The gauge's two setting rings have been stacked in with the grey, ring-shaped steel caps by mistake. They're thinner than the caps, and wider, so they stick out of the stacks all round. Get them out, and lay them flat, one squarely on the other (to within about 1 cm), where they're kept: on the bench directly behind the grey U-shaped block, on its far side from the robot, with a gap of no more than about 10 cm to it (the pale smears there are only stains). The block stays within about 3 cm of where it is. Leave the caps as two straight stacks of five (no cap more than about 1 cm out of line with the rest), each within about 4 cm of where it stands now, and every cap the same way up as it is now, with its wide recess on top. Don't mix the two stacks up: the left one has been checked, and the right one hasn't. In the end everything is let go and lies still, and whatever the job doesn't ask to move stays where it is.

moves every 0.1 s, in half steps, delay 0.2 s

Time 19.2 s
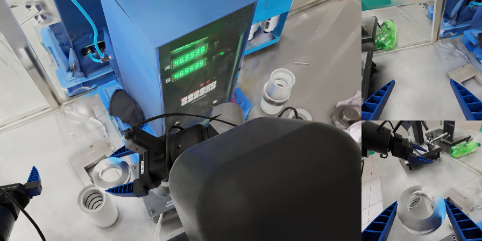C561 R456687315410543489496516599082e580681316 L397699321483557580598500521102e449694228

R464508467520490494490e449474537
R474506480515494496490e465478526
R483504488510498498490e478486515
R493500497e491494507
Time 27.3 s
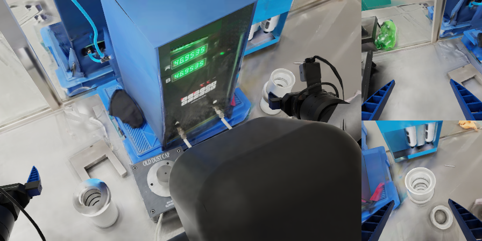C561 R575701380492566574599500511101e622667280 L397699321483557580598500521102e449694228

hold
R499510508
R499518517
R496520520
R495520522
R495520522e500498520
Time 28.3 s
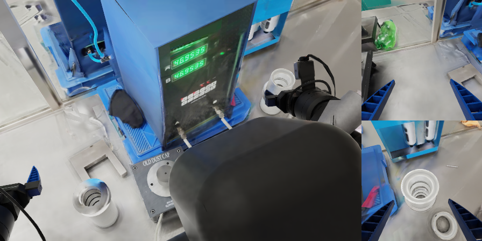C561 R574707386492567574599499511101e621668285 L397699321483557580598500521102e449694228

R496518520
R495516517
R496514514
R496512514
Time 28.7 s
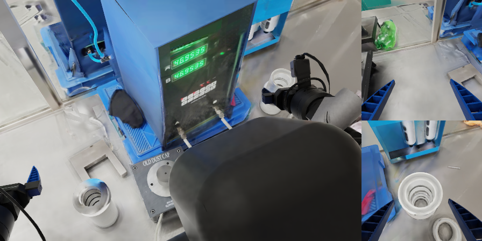C561 R574710390492567574599499511101e620669287 L397699321483557580598500521102e449694228

R499508508
R497506507
R498508510
R497510512
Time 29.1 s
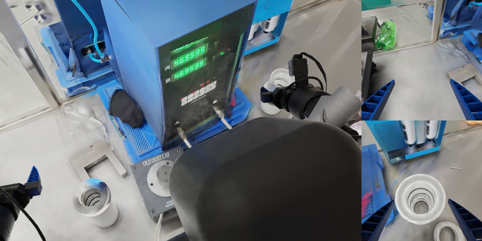C561 R573712392492567574599499511101e619670289 L397699321483557580598500521102e449694228

R498508510
R497506507
R497502503500500500460
R497500501499500502460
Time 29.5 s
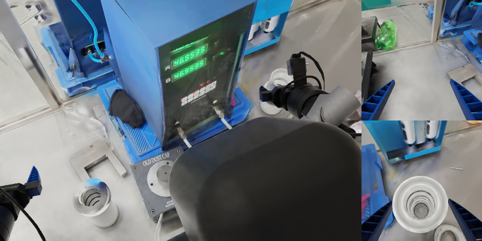C561 R573714394492567574599499511101e618671290 L397699321483557580598500521102e449694228

R498500499499500502460
R500500500500500500460
R500500500500500500460
R500500500500500500460
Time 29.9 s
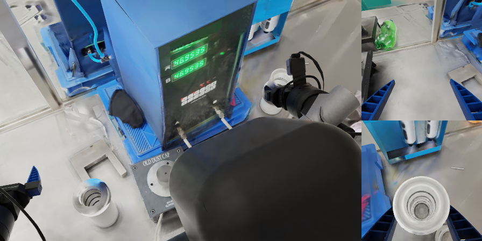C561 R573714394492567574599500511070e618671290 L397699321483557580598500521102e449694228

R500488500
R500476500
R498464504
R496462509
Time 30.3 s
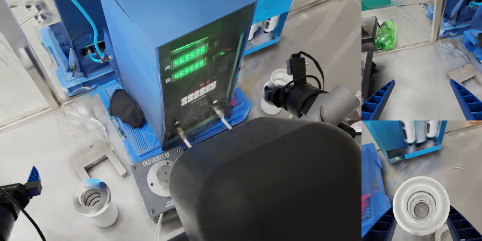C561 R573714394492568573599500511070e618671290 L397699321483557580598500521102e449694228

R495470511506498501490
R497482507
R497486507
R497484507
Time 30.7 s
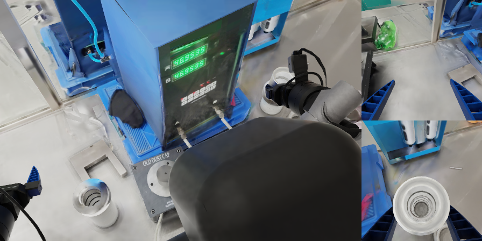C561 R573711393493569572599500511070e619669292 L397699321483557580598500521102e449694228

R497484507
R496484509
R498490506
R498494504
R498494504
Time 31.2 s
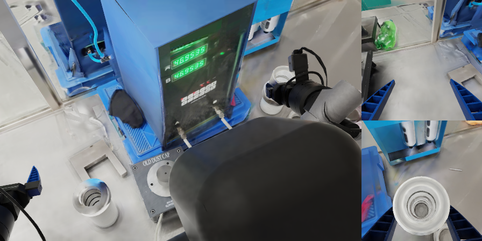C561 R573710394492568573599500511070e619669292 L397699321483557580598500521102e449694228

hold
hold
hold
hold
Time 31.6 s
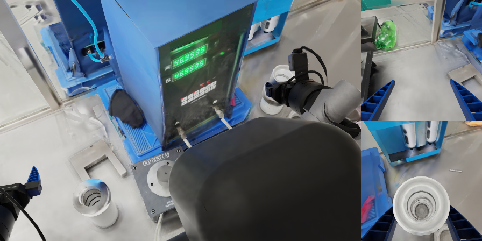C561 R573710394492567574599500511070e619669292 L397699321483557580598500521102e449694228

R509500493
R520500485
R525502478
R523504477
R523502477
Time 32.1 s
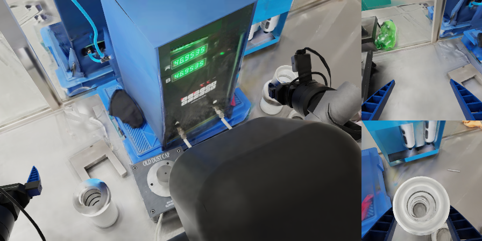C561 R575709393492567574599500511070e620668289 L397699321483557580598500521102e449694228

R523504477
R515504485
R515504485
R519502482
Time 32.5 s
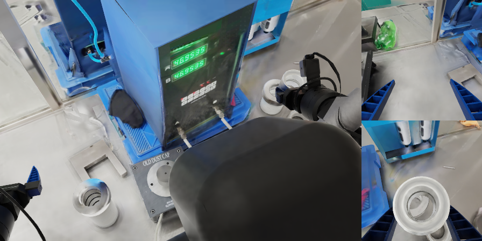C561 R580709389492567574599499511070e623666284 L397699321483557580598500521102e449694228

R525506478
R524506475
R523506477
R525504478
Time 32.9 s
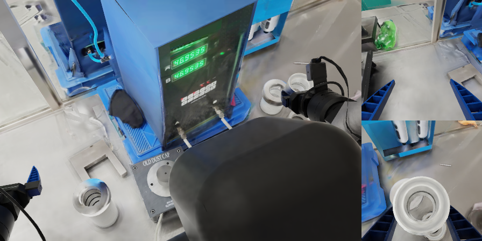C561 R583709386492567574599499511070e625663279 L397699321483557580598500521102e449694228

R518504484
R513512486
R513520486
R518528484
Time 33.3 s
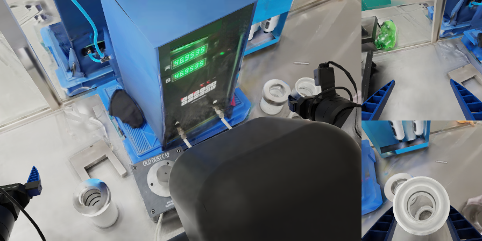C561 R587709383492567574599499511070e626661274 L397699321483557580598500521102e449694228

R521532483
R519532482
R516526483
R510530487
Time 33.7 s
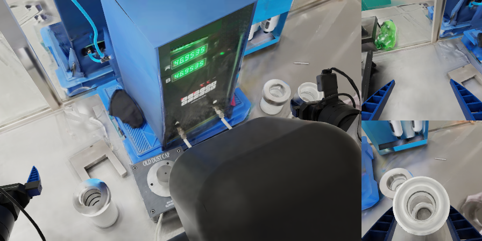C561 R590713381492566574599499512070e625661270 L397699321483557580598500521102e449694228

R506534492
R503538493
R501536494
R501536494
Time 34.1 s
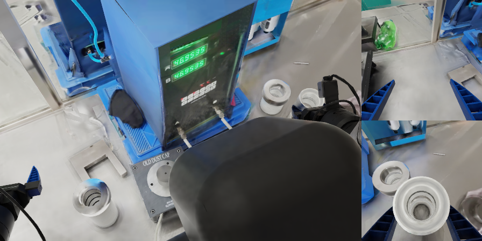C561 R592718379492567574599499511070e624662267 L397699321483557580598500521102e449694228

R501538494
R501526494
R498520495
R499518497
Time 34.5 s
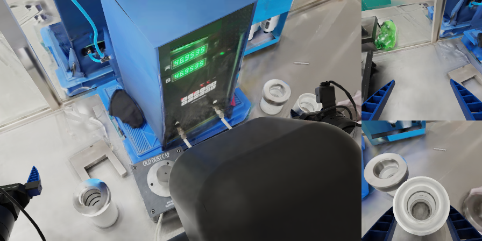C561 R592724379492567574599499511070e623664266 L397699321483557580598500521102e449694228

R500522496
R500522496
R499516497499500502533
R497510497499500502533
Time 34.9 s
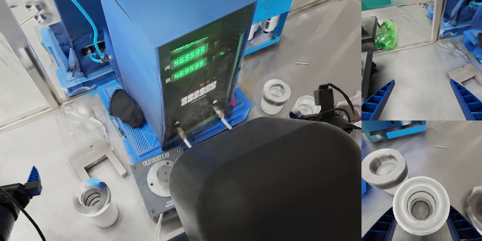C561 R592727379492567574599499511070e622665266 L397699321483557580598500521102e449694228

R501510494497502501527
R503514488496502500508
R503514488
R503514488
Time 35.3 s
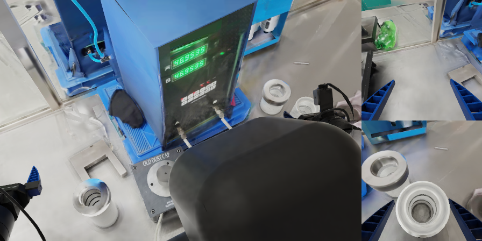C561 R592726380492565575599499512101e621666266 L397699321483557580598500521102e449694228

R502514490
R502502486
R502488479
R502476481
